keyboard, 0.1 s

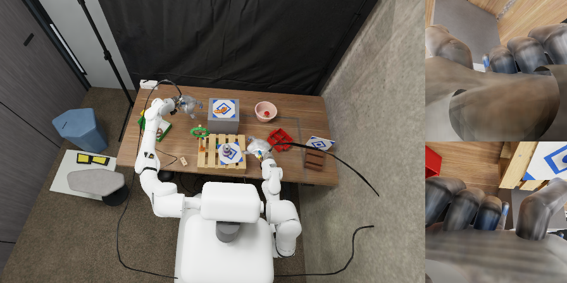R 218 1207 620, -46 85 25, -49 -1 -87, 74, tips -55 -128 219, -61 -220 220, -19 -163 136, 2 -167 131, 22 -172 125. L -96 1160 841, 24 97 -7, 37 -3 93, 68, tips -49 126 216, -52 213 218, -11 152 137, 10 155 132, 31 158 127. Camera 1379, 0 88 48, 100 -1 0

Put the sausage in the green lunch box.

R> a9 r2 s1 q1 z2 L> d8 r4 w1 k1 q1 l2 z2
